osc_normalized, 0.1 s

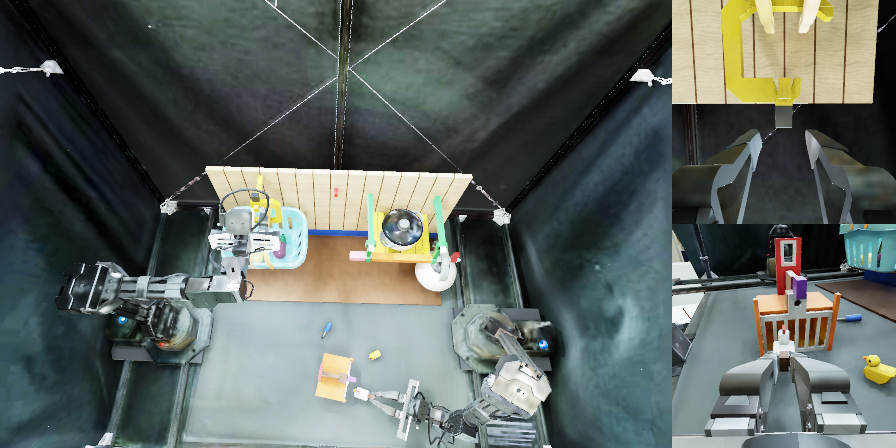R -176 -122 55, 29 94 -15, 95 -30 -3, 8. L 208 201 413, 96 0 -27, 0 100 0, 36. Camera -216 12 1228, 44 -1 -90, 2 -100 2

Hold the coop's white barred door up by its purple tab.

[-0.002, -0.002, -0.002, -0.005, -0.001, 0.000, 1.00, 0.000, 0.000, 0.000, 0.000, 0.000, 0.000, -0.12]
